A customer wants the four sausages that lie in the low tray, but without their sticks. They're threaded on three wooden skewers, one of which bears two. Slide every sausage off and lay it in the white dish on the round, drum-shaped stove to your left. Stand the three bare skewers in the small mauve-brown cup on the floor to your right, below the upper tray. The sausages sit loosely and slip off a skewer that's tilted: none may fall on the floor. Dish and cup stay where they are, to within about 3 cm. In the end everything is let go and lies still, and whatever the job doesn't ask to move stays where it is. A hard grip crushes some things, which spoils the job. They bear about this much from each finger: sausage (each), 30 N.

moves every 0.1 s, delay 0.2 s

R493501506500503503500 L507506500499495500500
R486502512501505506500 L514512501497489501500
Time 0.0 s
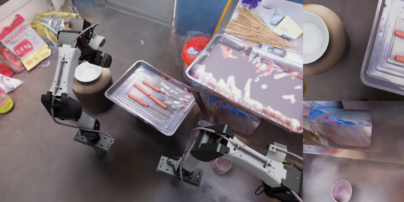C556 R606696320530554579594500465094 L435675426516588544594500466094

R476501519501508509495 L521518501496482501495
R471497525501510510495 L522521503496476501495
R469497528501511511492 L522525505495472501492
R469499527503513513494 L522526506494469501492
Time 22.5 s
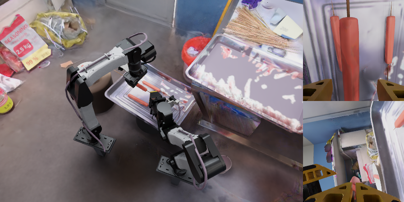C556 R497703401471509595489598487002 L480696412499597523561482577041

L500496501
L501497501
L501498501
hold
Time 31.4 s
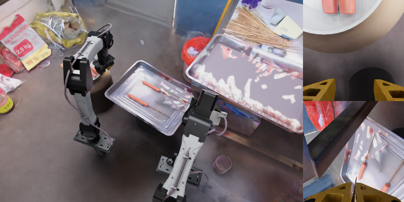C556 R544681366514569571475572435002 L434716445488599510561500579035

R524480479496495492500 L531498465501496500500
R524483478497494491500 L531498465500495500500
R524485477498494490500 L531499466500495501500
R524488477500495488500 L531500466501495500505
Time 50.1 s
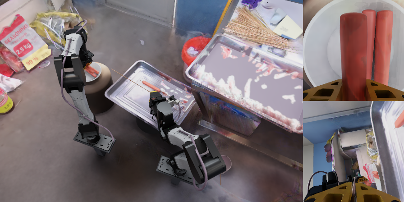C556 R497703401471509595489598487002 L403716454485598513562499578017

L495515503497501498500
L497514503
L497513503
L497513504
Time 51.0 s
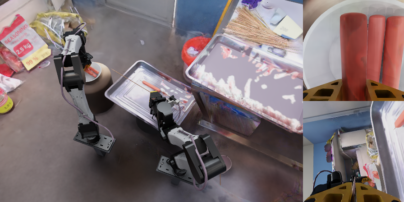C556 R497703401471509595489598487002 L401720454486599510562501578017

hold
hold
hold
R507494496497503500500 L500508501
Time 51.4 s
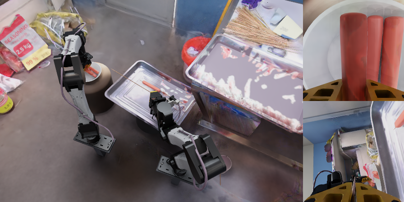C556 R497703401471509595489598487002 L401720454487599510563500578017

R515488491494506501500 L501516501
R524473486494509503500 L502519498
R529456486497512505500 L502518495
R532451485498513505500 L502510497499500500514
R533453483497513504500 L502505497499500500514
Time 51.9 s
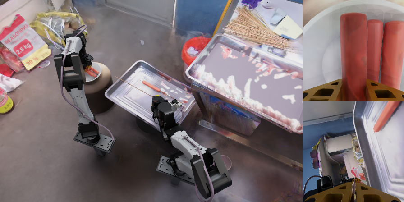C556 R501706396475525594493596473002 L401724455487598512563499578017

R534456481496513503500 L504492497499500500508
R533458480496512502500 L506482496
R533459479495511501500 L517476496
R533461479494510499500 L528472499504499501500
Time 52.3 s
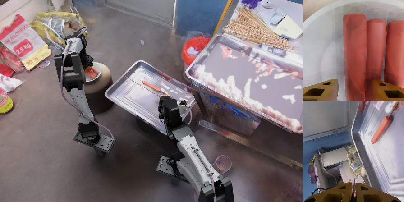C556 R511698389486536592491592462002 L401725454487599510563500578030

R533462479494509498500 L539474497505498501500
R530463478494507498500 L543473495506498501500
R529466477492505497500 L542474491506496501500
R528468477491504496500 L541478488504495501500
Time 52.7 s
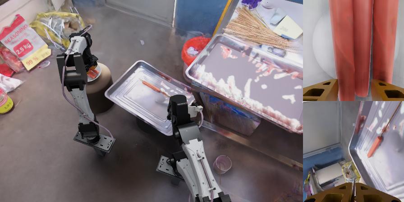C556 R523689381499548588488587452002 L409722453488599508564501577030

R527471478490503495500 L541484485503495501500
R525474479489502495500 L540487485503495501500
R525475479489501495500 L539487484503495502505
R526476479489501496500 L538486484503495502505
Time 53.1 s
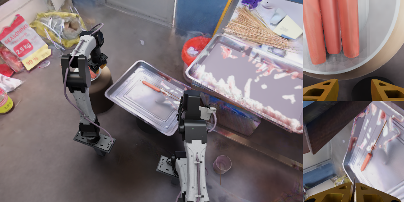C556 R535683372510561578485579440002 L424719451490599511564498577030

R526478479490500496500 L538487484503495502500
R525480480491499497500 L537488484503494502500
R524483479493497497500 L537488485504494502500
R525484479495497497500 L538488486504494501500
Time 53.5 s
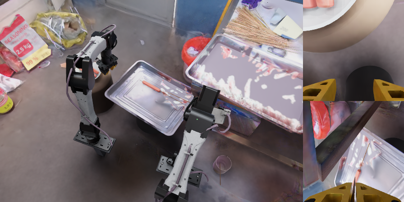C556 R547678363520574565479568430002 L439718448490599510564499577034

R525486480498495497500 L538488487504495501500
R524488480500495496500 L538488489504495501500
R524492480502494494500 L539488492505495501505
R524493480504494491500 L540491493505494501505
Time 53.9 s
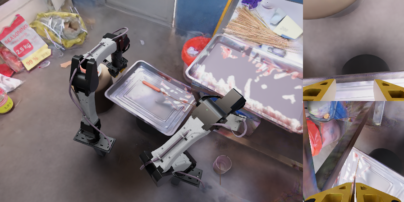C556 R558676354523580555470560426002 L452718443490599510563499578034

R523496479504493488500 L540494493504494502500
R522499479503493486500 L540495492503494502500
R519507479501492486500 L540494493503495501500
R517515478499491487500 L540493493504495501500
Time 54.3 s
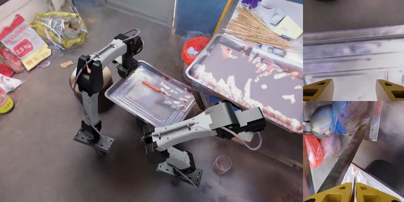C556 R569677344530578554470562427002 L466717439490599511562497579039

R517519478497490486500 L540493493504495501500
R517521478495489485500 L540494492504495501500
R515523478494489485500 L540495492504495501505
R514524477493489485500 L540495492504495501505
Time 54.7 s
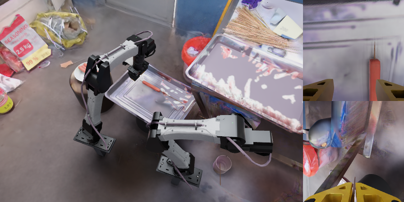C556 R577682335538576553478563425002 L480716437490599512560497580039

R513525477493490485500 L534495493504496501500
R512526477493490485500 L528495495504496500500
R511526478493490486500 L515494498503496501500
R510527478493490486500 L507494500503497501500
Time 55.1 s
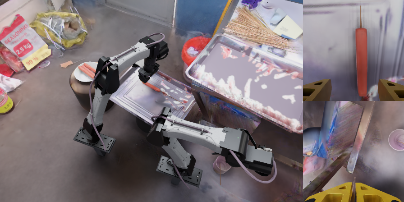C556 R583692325546574549492558419002 L493717434489599512559497581043

R510527478493491485500 L502495500503498501500
R509525480493492486500 L502495500503499501500
R505516488496493490500 L501495499503499501500
R503513491497494491500 L501495500503499501500
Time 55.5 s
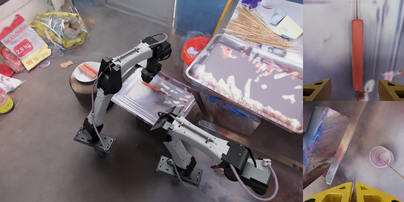C556 R587702315554572544504550414002 L496717433489599512557496582043

R504512491497495491500 L501495500
R504512492498496492500 L501495500
R503510494499496493500 L500497500
R502507497500497495500
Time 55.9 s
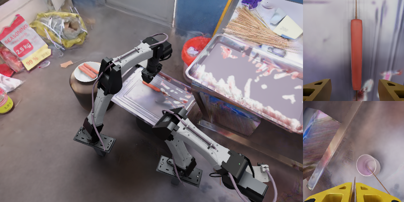C556 R589707309558570542512543411002 L496716433489598514557495582043

R501505498501497495500
R501505499501497495500
R501505498501498495500
R501505499501498496500
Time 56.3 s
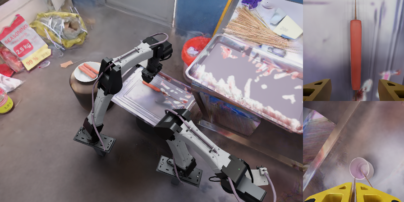C556 R590710307561568541516540410002 L496716434488598515557495582043

R501505498501498496500
R500504500501498497500
R500502502502499497500
R500499503502499498500
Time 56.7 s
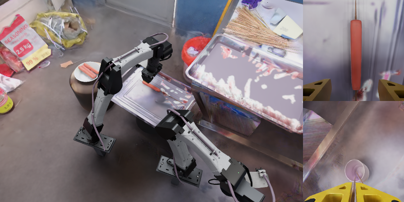C556 R591712305562567540518537409002 L496716433488598515557495582043

R499499503503500498500
R499498503503500498500
R499498503503500499500
R500498503
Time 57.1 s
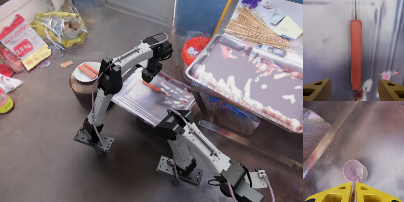C556 R591713305563567540519537409002 L496716433488598515557495582043

R500499502
R499499502
hold
hold
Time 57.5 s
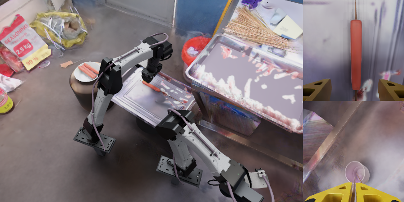C556 R591713305564565541520538410002 L496716433488598515557495582043

hold
hold
hold
hold
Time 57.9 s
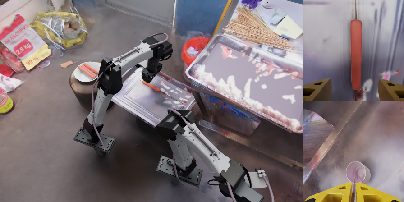C556 R591713305564565542520539410002 L496716433488598515557495582043

hold
R504508501 L501508500499500501500
R508516502 L501517501
R509526505 L501530502497500502495
R507532509 L500541501495500504495
R504537512502500503500 L499545500495500504500
R502539513502500504500 L498550499494500504500
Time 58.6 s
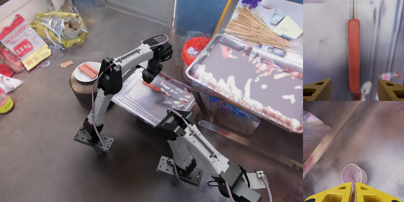C556 R593718305566564540521536409002 L497719434489598515556494582040

R501539514502500505500 L496547497494500505500
R501539514502501505500 L496542496495500504500
R500535512502501504500 L496534496496500503500
R499531510502502505500 L496530496496500503500
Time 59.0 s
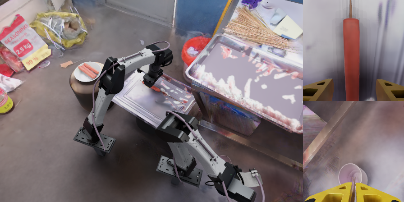C556 R594729309566563541522536409002 L497729435487598514557496582039

R500523508501501505500 L496524496496500503500
R501516506501501504500 L496520497496500503500
R501510503500501503539 L496518497496500503495
R501507502500501503539 L497518497496500503495
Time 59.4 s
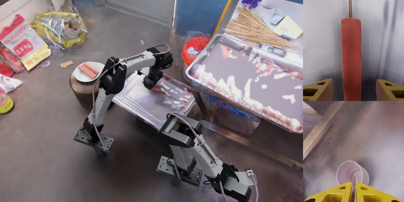C556 R594738312565563542521538410002 L497733435487598513557496582039

R501505501500500502519 L497517496496500502492
R501504501 L497517497496500502492
R501504501 L497514497497500502492
R502504501 L498509498498500501492
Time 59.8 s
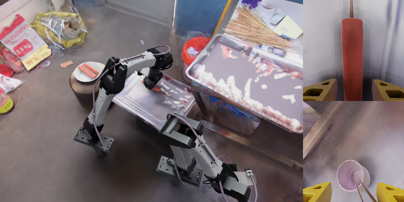C556 R594739313565564542520539410039 L497735434486598512557498582030

R501503501 L498504499499500501492
R500503500 L499504500499500500492
R500501500 L499504500499500500492
L499504500499500500493
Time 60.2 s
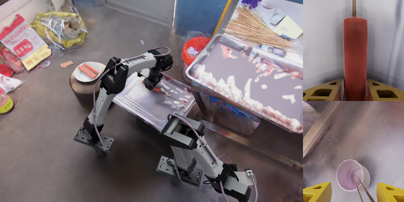C556 R594740313564564542520539410039 L497736434485598511557500582018

L499504500499500501495
L499504500499500500495
R500490498 L499493500500500500506
R500480496 L498482500501500500500
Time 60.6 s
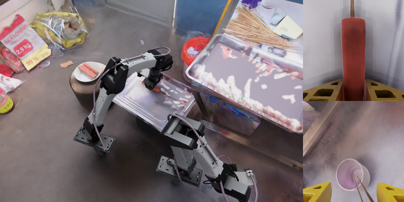C556 R594740313564565542519539410039 L497736434485598511557500582017

R498470501500501501500 L493470501502501499500
R501460503498501499500 L489457503503501497500
R496466513499502501500 L483449507505501495500
R491474521501502504500 L477441510508502493500
